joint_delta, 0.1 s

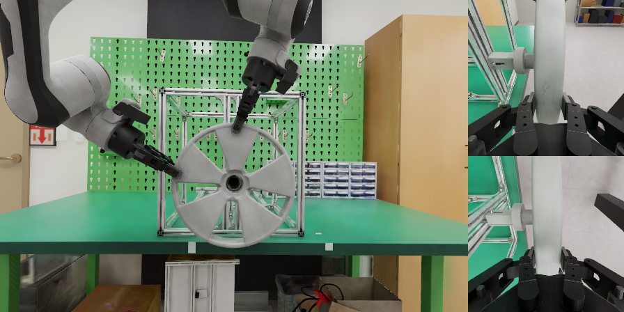R joints 29 37 -21 -85 40 118 38, 688 -12 310, -2 38 -93, -100 -1 1, 34. L joints -13 54 27 -84 -82 96 91, 688 131 202, 2 -86 -51, -100 -2 -1, 34. Camera 129 8 239, 100 -2 0, -2 -100 2

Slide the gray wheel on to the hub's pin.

R500508499515499496509466 L507511498516497490495466
